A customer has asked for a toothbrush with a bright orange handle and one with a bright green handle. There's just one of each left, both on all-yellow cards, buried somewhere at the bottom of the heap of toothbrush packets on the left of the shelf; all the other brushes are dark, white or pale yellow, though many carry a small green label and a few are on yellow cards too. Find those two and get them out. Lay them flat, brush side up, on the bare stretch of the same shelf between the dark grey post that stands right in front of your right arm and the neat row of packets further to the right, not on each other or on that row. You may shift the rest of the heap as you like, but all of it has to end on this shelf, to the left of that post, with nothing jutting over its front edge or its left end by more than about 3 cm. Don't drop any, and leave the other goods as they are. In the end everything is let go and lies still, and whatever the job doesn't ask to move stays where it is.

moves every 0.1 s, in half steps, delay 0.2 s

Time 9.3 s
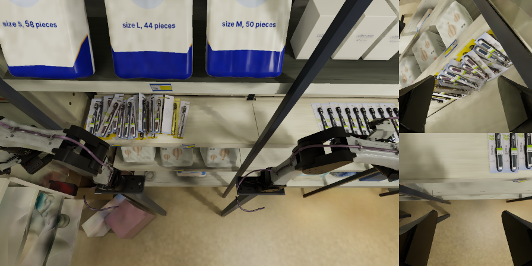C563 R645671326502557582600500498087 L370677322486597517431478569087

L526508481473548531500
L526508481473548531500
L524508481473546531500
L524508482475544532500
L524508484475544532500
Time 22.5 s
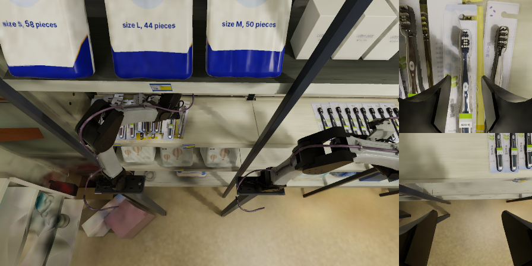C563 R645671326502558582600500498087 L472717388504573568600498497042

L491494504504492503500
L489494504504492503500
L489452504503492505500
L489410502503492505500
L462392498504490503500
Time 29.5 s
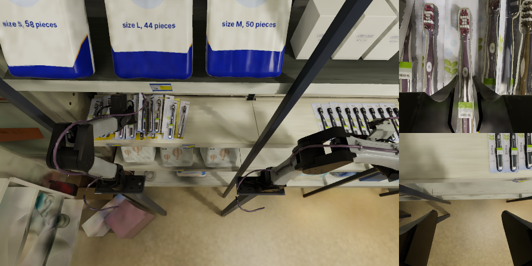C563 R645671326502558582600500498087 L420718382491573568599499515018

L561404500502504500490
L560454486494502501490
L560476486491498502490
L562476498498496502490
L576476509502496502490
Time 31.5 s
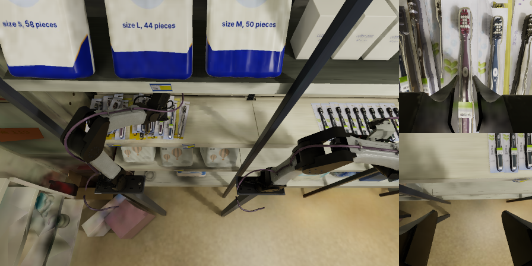C563 R645671326502558582600500498087 L460714384502574567600500498018

L502504500502494500515
L502498502502494500500
L502496502502494500500
L502496502
L502494502504494501500
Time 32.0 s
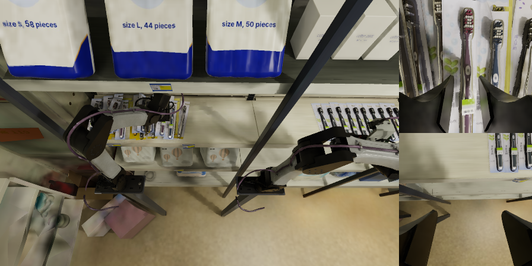C563 R645671326502558582600500498087 L461717385502573568600499499034

L502454502504496501500
L502416502
L485390505504494501500
L474370509506494499500
L440404504504494501500
L413446498499494504500
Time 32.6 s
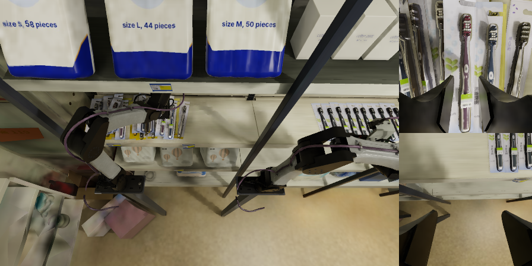C563 R645671326502558582600500498087 L461709386502572569600498499034

L409476494495498505500
L415490489495502503500
L417496485495506503500
L419494487498506502500
L420488494500506500500
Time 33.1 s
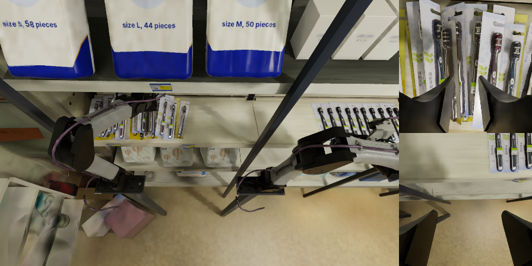C563 R645671326502558582600500498087 L445701388496571570600499506034

L423484498502508498500
L426484501504508499500
L428482504506510499500
L429482506506510499500
L431480508508510500500
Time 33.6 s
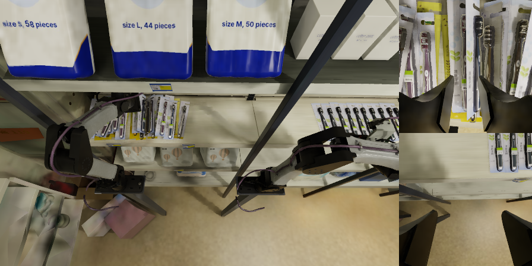C563 R645671326502558582600500498087 L426702388494574567600500510034

L458478508508510500500
L470486506508512500500
L474492507506512499500
L468496506506508499500
L472498507504506499500
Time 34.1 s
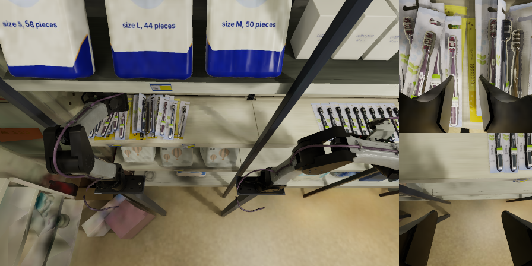C563 R645671326502558582600500498087 L413702388494574567600499509034

L489508506504508499500
L501514504502508498500
L505516503502506498500
L503514505502506498500
L503514505504504499500
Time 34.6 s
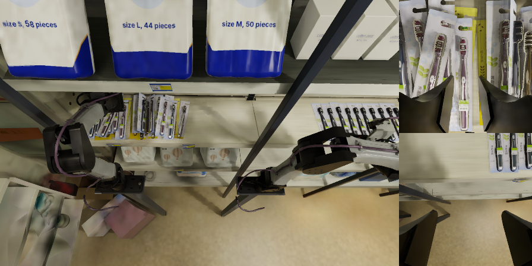C563 R645671326502558582600500498087 L409704389495573568600499508034

L503514505
L503508505
L503502507
L503496507
L501496504
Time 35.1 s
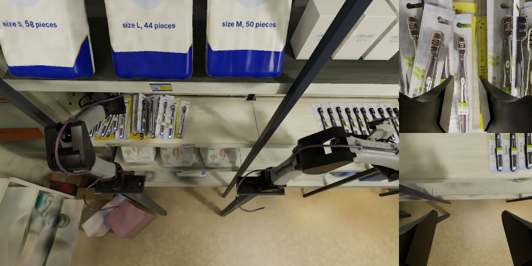C563 R645671326502558582600500498087 L409708388495573568600499508034

L502498502
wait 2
L504520499
L504536499
L505546497
L504530503
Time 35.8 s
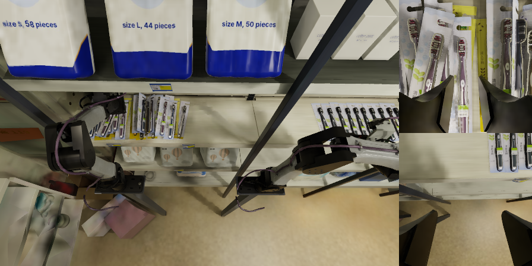C563 R645671326502558582600500498087 L409709389496572569600499508034

L502516511506504501500
L502510513508504502500
L502514511506502501500
L503510507
L502508509
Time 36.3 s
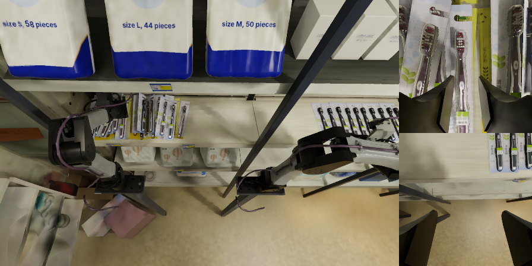C563 R645671326502558582600500498087 L409716388496573568600499507034

L503508507
L503512505
L504516503
L503510505
L503502505
